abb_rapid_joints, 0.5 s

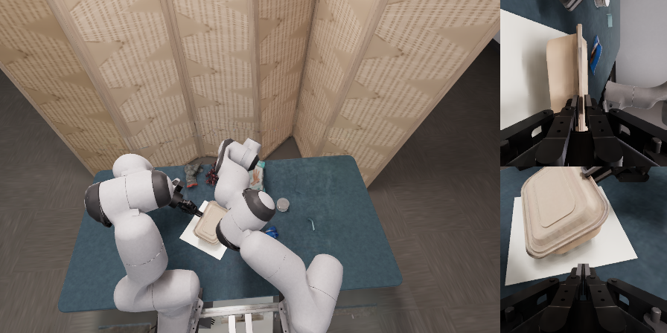R joints 64 58 -54 -94 75 81 159, 470 98 63, -56 44 -70, 62 79 0, 1. L joints 7 23 13 -132 -47 94 28, 362 206 105, -34 -84 -42, -13 -40 91, 7. Camera -128 -32 1223, 57 1 -82, 2 -100 1
T_ROB_R: MoveAbsJ [63.9,58.1,-54.3,-94.3,74.9,81.4,159.3], vmax, fine, tool0;
T_ROB_R: g_MoveTo 1.3;
T_ROB_L: MoveAbsJ [6.8,23.2,13.3,-132.0,-46.5,93.9,27.7], vmax, fine, tool0;
T_ROB_L: g_MoveTo 7.2;

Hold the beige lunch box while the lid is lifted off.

T_ROB_R: MoveAbsJ [65.8,61.4,-57.3,-93.0,76.7,79.5,157.9], vmax, fine, tool0;
T_ROB_R: g_MoveTo 0.2;
T_ROB_L: MoveAbsJ [6.6,21.5,13.0,-133.2,-47.0,94.1,28.1], vmax, fine, tool0;
T_ROB_L: g_MoveTo 0.0;
